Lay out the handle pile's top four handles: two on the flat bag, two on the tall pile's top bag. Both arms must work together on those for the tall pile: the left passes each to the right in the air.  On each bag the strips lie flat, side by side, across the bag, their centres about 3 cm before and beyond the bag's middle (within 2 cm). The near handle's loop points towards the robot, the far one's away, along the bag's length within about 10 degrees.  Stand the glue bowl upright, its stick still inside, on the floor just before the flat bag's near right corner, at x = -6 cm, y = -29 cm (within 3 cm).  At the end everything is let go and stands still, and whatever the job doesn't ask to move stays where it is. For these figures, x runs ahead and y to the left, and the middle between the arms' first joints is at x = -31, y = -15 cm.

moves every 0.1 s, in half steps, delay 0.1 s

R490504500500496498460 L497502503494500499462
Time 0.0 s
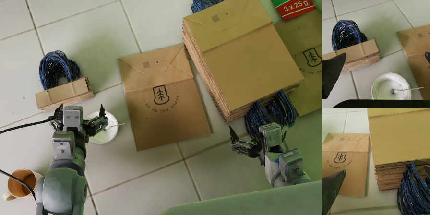C575 R553741312476558578595497532097e606667174 L446745320496560580600503502096e449690172

R480506499500492498460 L495506505488498499462
R460514497499482496460 L486502515480496499473
R446518494497476493463e534516539 L483504519472496498492e319480587
R438520494500472492475 L479500528470496497500e223436630
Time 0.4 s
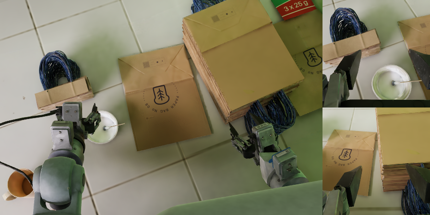C575 R546743311469559574591494542049e609669178 L444746322496569572600500505064e440689180

R435520495500472492486 L474520513457498500500e211398673
R435522495498472491500 L468532505446498502500e261386697
R435520495500472492500 L451534501441496505500e310378706
R435520495499472494500 L437532504441496507500e357374701
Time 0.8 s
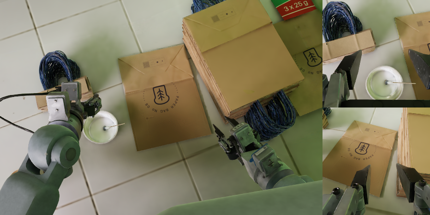C575 R532747310459562567580489559036e614674188 L446748326501583556600496505064e406677204

R436522493499472494500 L432524509445496508500e397376687
R437520496500472492500 L434514518463510516500e425374653
R435522495498472491500 L447508527483528519500e450382616
R435520497500472492500 L472516514488534516500
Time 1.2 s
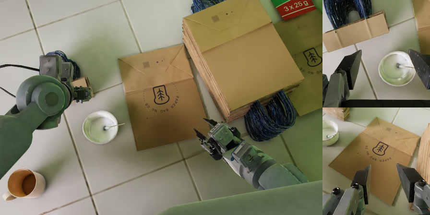C575 R519752309450565557565485574036e616679199 L438752329498595532600503497064e389656234

R437520496500472492500 L473516512488534516500
R438522494500472492500 L476512515489534514500e497400592
R437522496500472492500 L471510518489534514500
R437522496500472492500 L469512517491534514500
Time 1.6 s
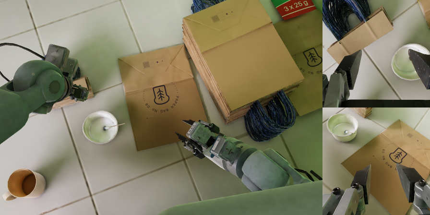C575 R505756307443568546548482586036e615685212 L436755331498597524595509471064e388637252

R439522496500472492500 L470514516491532514500
R437522496500472492500 L475516511489532514500e536438576
R437520496500472492500 L476514513489534514500e540446573
R437520496498472491500 L474514514491534514500
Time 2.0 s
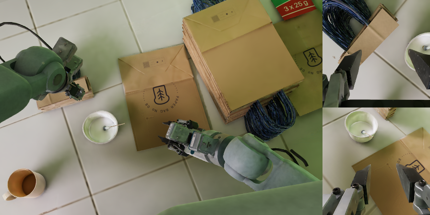C575 R493760306439572534528480594036e610691226 L433758334495598518584514447064e394626267

R437522498498472491500e455526559 L474516514489532514500
R437522498500472492500e450524556 L479518510489532514500e550472559
R437522496500472492500 L480516514491532512500e556468560
R439524496500472492500 L477518511489534514500
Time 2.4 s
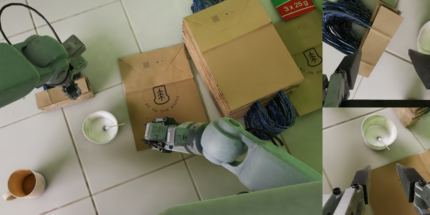C575 R480765304438576520507480598036e602695239 L431762336491599512566515427064e403620278

R439524498500472492500 L477520511489532514500
R441528497500472492500 L486520509491532512500
R443530497500474492500e439508558 L486520507491532512500e567486548
R467522499499484494500e460506530 L489512504494520507500e556482540
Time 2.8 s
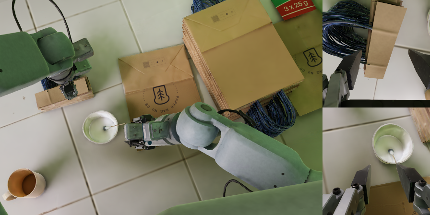C575 R467770303440579508486480597036e593697252 L429767337486599507546513412064e413618287

R474522498499486496500 L486508507494516509500
R472526498499484494500 L485510503494518509500
R468522497499484494500 L497512503494518507500
R482516498501490496500 L493510496497510505500
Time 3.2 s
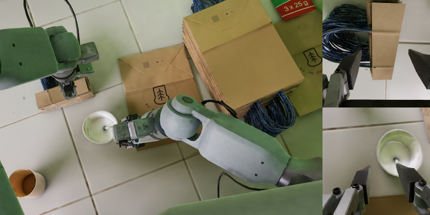C575 R461774302442581501475481595036e585698258 L428768338481598505534511406064e422617292

R490516500501492496500 L496504501
R488518497499492498500 Le518492510
R486514499500492498500 Le520490511
R490514498501492496500e490492526 L496498501
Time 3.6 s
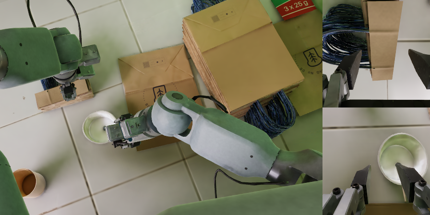C575 R459777302443582498470481594036e581697262 L428769338481598505532511406064e424617293

R490512498499492498500e489490528 L496500501
R489510502500494498500
R492514500500494498500
R493508496
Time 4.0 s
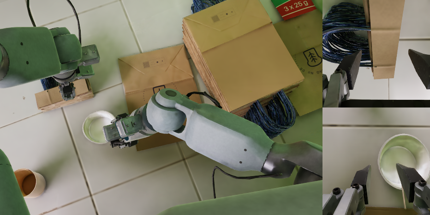C575 R456779301444583495465482592036e579696266 L428769338481598505532511406064e425616294

R500504500
Re502496511
Re502496511
hold
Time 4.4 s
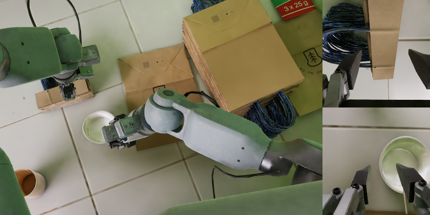C575 R456779301445583495464482592036e578696267 L427769337480598505532511406064e425616294

hold
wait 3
R492510498 L500506500
R482520498 L498514500
R474538496 L496526499
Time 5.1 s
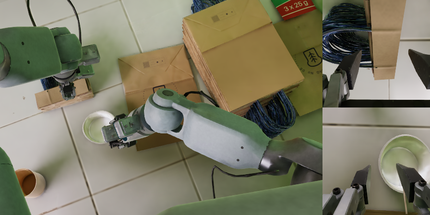C575 R455781301445583495465482592036e576696267 L427770338480598506532512406064e426617294

R476552498 L496532499
R488554499e468496515 L497530497
R494548499e476494517 L497526497
R498534501 L499518498
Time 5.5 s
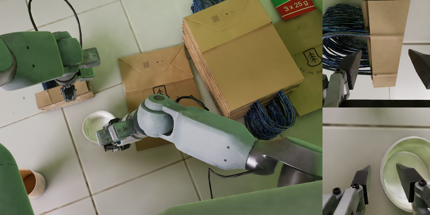C575 R451791301445583495465482592036e570696268 L427775338480598506532512406064e426622294

R497522497 L500510498
R496508499500500498469 L500506498
R498502500500500500469 L500504498
R496498501500498500480
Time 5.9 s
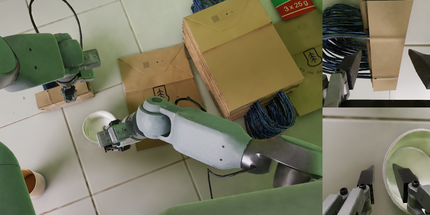C575 R451793301445583495464482592009e568695269 L426777338480598506532512406064e427623294

hold
L503502497
hold
hold
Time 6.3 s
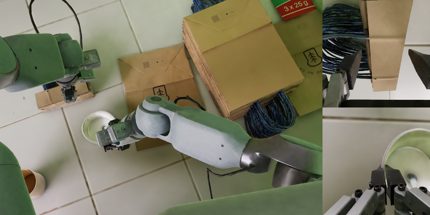C575 R451793301445584495464482592004e568695269 L426777338480598505532512406064e427623294

R499500498500500500496 L500500498499500498470
L500500500499500498470
L498498501500498500479
L498500500500498500492
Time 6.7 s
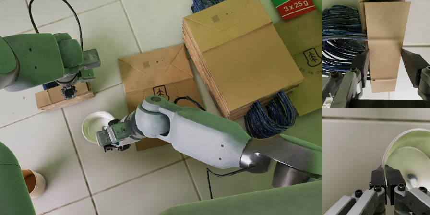C575 R450793301445584495464482592004e568695269 L426777338481598505532511406043e427623294

L500500500500500500492
L502500500500500500492
R500492500 L502492500
R500484500 L502484500
R500466500e520490519 L500466500
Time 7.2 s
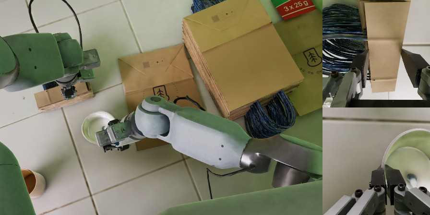C575 R451791300446584494464483592004e569695270 L427775338481598505532511406043e426621294

R500452502e528488523 L500454500
R496452507 L500448502
R495460503 L500446500
R498480501 L499468496
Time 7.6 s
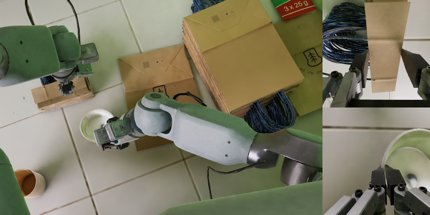C575 R450784300446584495464483592004e572694272 L427766339481598505532511406043e425615294

R499492504 L499490496
R500496502 L498502491
R500496502 L495500495
L497500495
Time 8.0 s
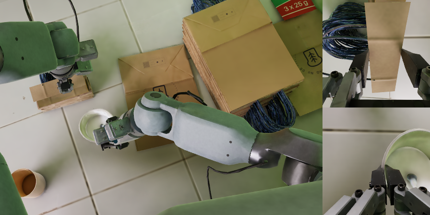C575 R450783300446584495464482592004e573694272 L427764339481598505532511406043e424612293

L497500495
hold
hold
hold
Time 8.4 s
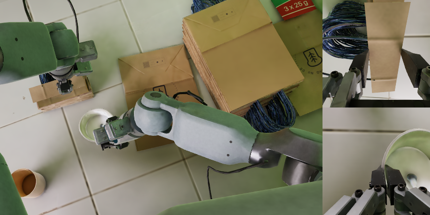C575 R451783301446584495464482592004e574694272 L427764338481598504533511406043e423612293

hold
R506500499 L506498499500494498490
R515500499 L511494498503488495490
R528502494 L524488504506476491490
R536500488 L533484501507468489490e487488493
R549500485 L540482505507466487490e493484494
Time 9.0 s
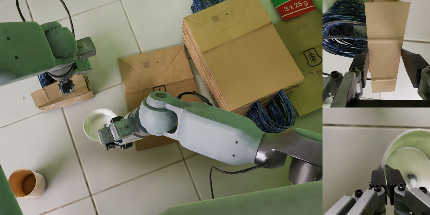C575 R456784300446584495464482592004e579693272 L430763337486599504549511413043e420611291

R556498482 L536480502507466487490
R562498482 L536482502506466491490
R560496479e564488488 L541486501506464493490e499490498
R560496481 L547488501506464493490e509488504
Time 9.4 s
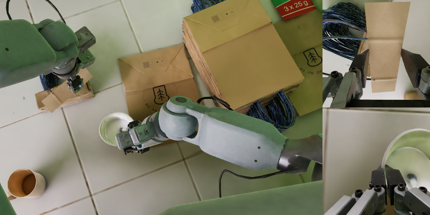C575 R469783297446584495465483592004e590692269 L437759337491599505572510431043e418609290

R560500479 L539488499505466495490
R561500475 L539490499505464495490
R561498477 L543492500503464495490e515494508
R562498482 L544496498503464497490e527492515
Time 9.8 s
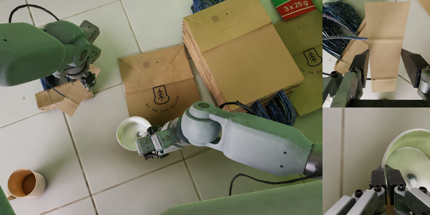C575 R482784293446584495464482592004e602689266 L445757336494600506589508454043e419609290

R559498483 L536496502504464501490
R562498482 L537498498502464500490
R562498482 L545500500500464498490
R562498482 L545502500500464498490
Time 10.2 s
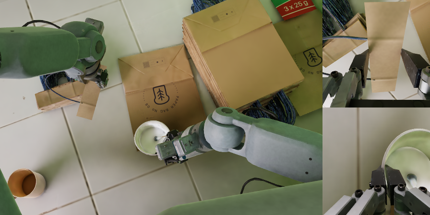C575 R495783290446584495464482592004e614684262 L452757335492600505598509481043e422609292

R562498482 L541502501502464499490
R564500482 L540504503500464500490
R564500482 L541506501498464500490e487552495
R564500482 L542510504500462498490e476566488
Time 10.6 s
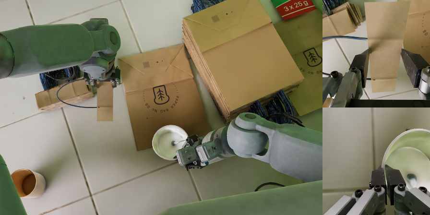C575 R509783287446584495464482592004e623678257 L460757335490600502599509508043e423615293

R562498482 L543516500499458496490
R564500482e540470470 L541516501497462497490
R564500482e537470472 L536518504497462497490e478598472
R564500482 L537522500497460495490
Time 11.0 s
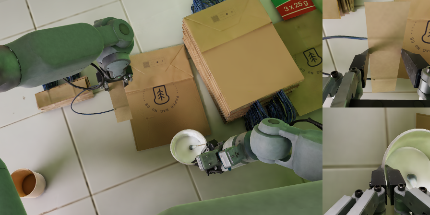C575 R522783284445584495464482592004e632671253 L467760335492600498593508536043e420629290

R564500482 L537526498497460495490
R561506484 L535524500495460495490e502584474
R561512484 L531526499495460495490e506582473
R548526489 L529526501496460493490
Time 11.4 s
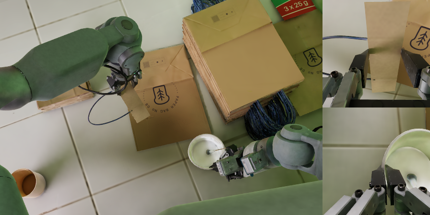C575 R534783280445583495464482591004e637665250 L473766334496600493579507561043e419646284

R535540492 L529526499496460493490
R518542494 L529526501496460493490e514562475
R508538492 L530526497494460492490e517564471
R503528495 L530528497494460492490
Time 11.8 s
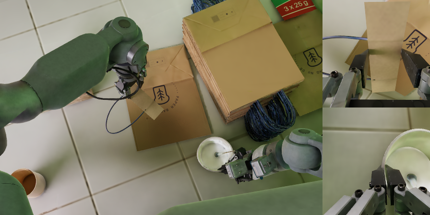C575 R539790280445584495464482592004e638665249 L479771333504599490559506581043e422658280

R503520495 L531526499496462493490
R503512497 L529526501497462493490e518556467
R501506496 L529526499499460494490e518562459
R499502496500500500526 L532528493497458493490
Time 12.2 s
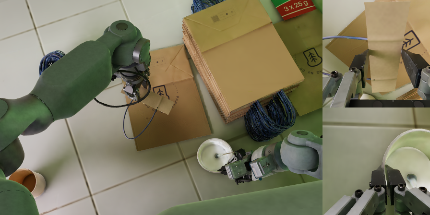C575 R539793280445584495464482592004e636667249 L484776333511599490534506594043e425668274

R499502496500500500526 L534528496497460493490
R499502496500500500521 L529528499499462496490e528554459
R499502496500500500507 L525530498500460498490e534562452
R500492498 L531532491499458496490
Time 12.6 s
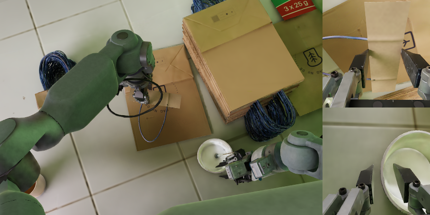C575 R539793280445584495464482592029e637666249 L490782333515599494506505600043e430677267

R500480498 L524534495499460498490
R500456500 L519536496499462498490e543548457
R500436502 L515540495500464498490e551554450
R497426505 L515552489499478498490
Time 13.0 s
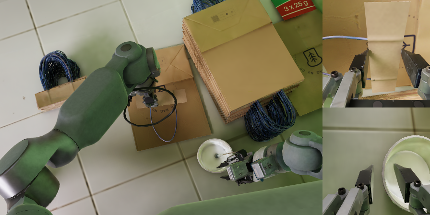C575 R540785279446584495464483592029e639663249 L494789333517599500479504598043e437686260

R495428503 L506556493498494500490
R494452501 L499540498e537516490
R496460501e511484490 L497518497e526514487
R498462500 L503506495
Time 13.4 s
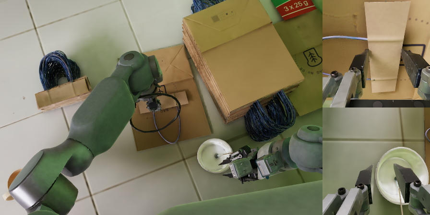C575 R539775279446584495464483592029e643656249 L495796333517599500477504597043e444690257

R499462504
R500468502
R500476502
R499480504
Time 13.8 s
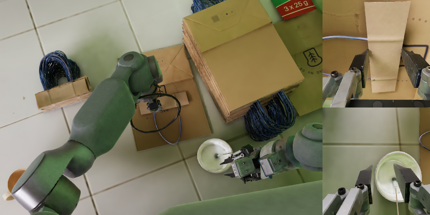C575 R539769279445584495464482592029e645653248 L495796333517599500477504597043e445691256

R500482502
R501484504
R499484504 Le508506494
R499482504 Le508506492
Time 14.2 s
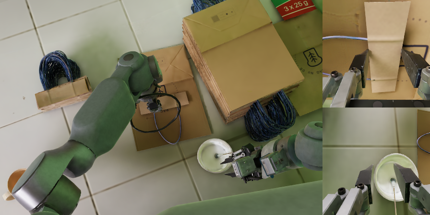C575 R539766279445584495464482592029e646651248 L495796333517599500477504597043e445691256

R499486504 L503500497
R501494504
R501498504
R501498504
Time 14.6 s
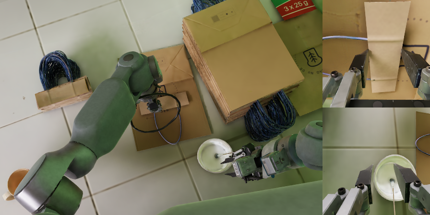C575 R539764279445584495464482592029e647650248 L495796332517598500476505597043e446691256

R501498504
R501498504
hold
hold
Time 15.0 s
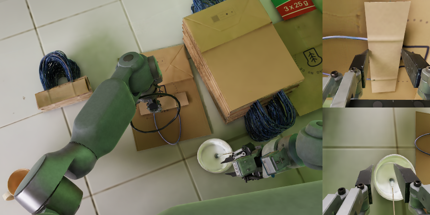C575 R539764279445584495464482592029e647650248 L495796332517599500476505597043e446691255

hold
L502500500500500500514
L502500500500500500514
L500500500500500500511
hold
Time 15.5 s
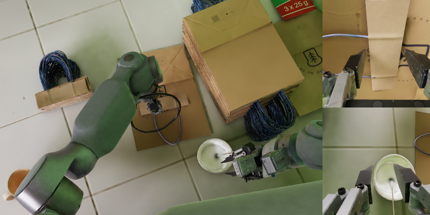C575 R539764279445584495464482592029e647650248 L495796332517598500476505597055e446692255

hold
hold
hold
R500494502502494499537 L500490500
R497488505505488497537 L500478500
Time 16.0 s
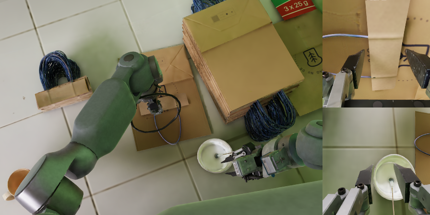C575 R539764279446584495463482591039e646650249 L495796332517598499476505597056e445691255

R491478514510480494526 L500458502
R488470518512474493508 L501442502
R481464520514470493500 L503434505
R481464520516468492500 L507430506504500499500
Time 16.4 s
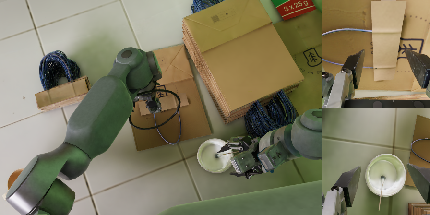C575 R538759283452588493446478581064e645651252 L495786332517598499476506597056e440690254

R477464521516466492500 L505430505
R476466523516466492500 L503430503505500497500
R477468528516468492500 L493432504507500497500e474496488
R478470526514468491500 L483434504e472496487
